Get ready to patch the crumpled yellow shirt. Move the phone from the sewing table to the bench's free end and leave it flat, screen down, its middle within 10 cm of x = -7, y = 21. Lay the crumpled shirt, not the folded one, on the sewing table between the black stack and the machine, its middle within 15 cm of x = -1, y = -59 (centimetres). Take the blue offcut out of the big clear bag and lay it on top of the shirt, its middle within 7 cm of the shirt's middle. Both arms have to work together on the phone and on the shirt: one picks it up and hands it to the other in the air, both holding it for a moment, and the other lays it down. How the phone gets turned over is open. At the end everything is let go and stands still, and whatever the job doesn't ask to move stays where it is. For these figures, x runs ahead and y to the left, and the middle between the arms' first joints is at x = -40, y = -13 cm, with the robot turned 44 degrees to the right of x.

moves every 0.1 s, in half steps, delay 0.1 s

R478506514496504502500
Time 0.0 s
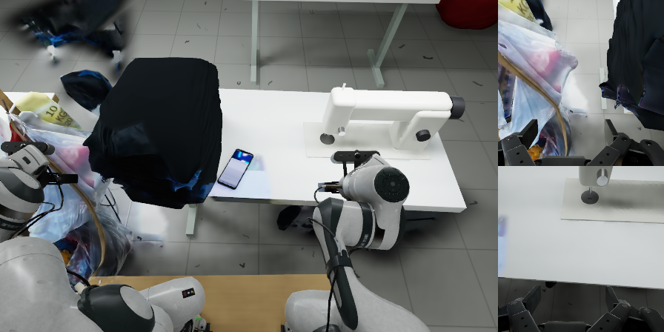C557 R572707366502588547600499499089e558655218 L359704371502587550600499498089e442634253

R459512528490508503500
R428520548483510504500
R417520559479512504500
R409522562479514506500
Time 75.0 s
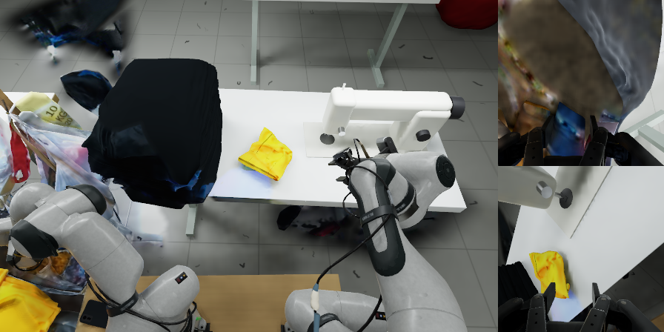C557 R570701377463579549547561437055e560645230 L299816361507596525537474589053e385678326

L500510504
L498508504500498500460
L498504504500498500460
L498502502500500500460
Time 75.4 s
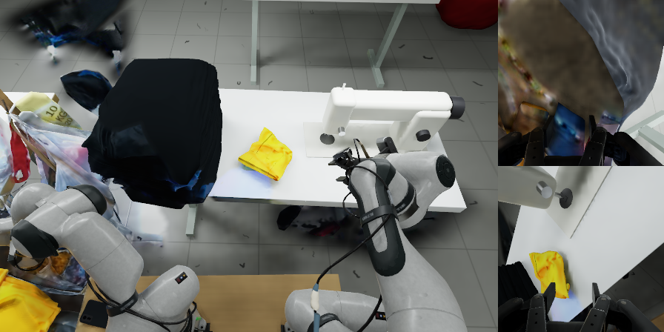C557 R570701377463579549547561437055e560645230 L299817361507596525536474589035e385679326

L500502502502500500461
L502504500500500500471
L506508499500500498481
L506510499500500498487
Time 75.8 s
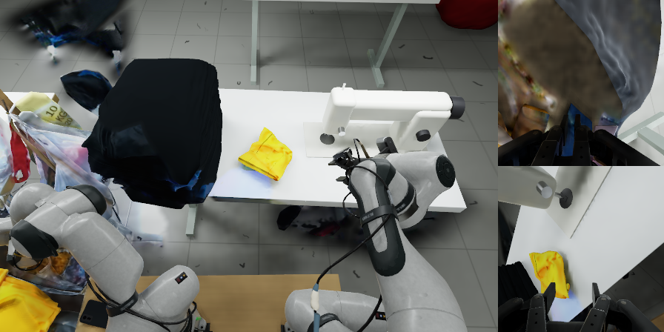C557 R570701377463579549547561437055e560645230 L298816361506596526536474589000e385678326

L510512503
L510510505
L500500500500500500500
hold
hold
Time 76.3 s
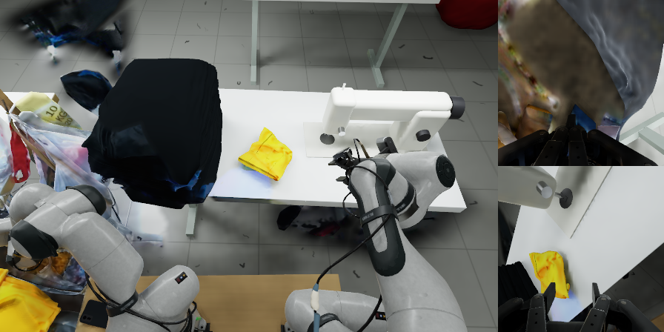C557 R570701377463579549547561437055e560645230 L298816360506597525536474590000e385678326

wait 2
L502488496
L501474490
L514464483502502496534
L524464481505502494534
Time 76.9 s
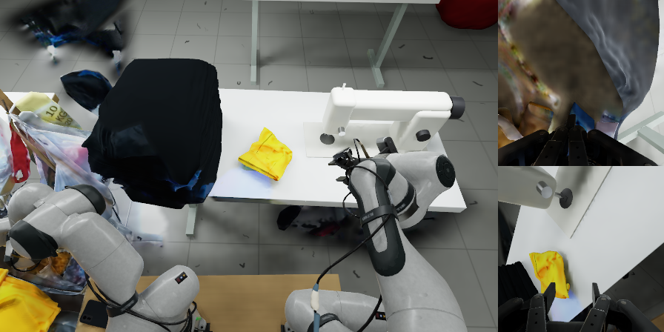C557 R570701377463579549547561437055e560645230 L298812359507596526537473589003e386675325

L532476479505502492540
L530480483505502492540
L517488494504500496540
L502496498502500500534
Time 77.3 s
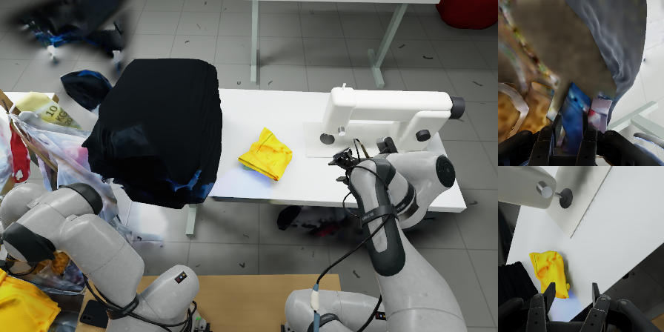C557 R570701377463579549547561437055e560645230 L305808356512595529536469588047e387670322

L496502502500500502524
L498502500500500500515
L496500500500500500505
hold
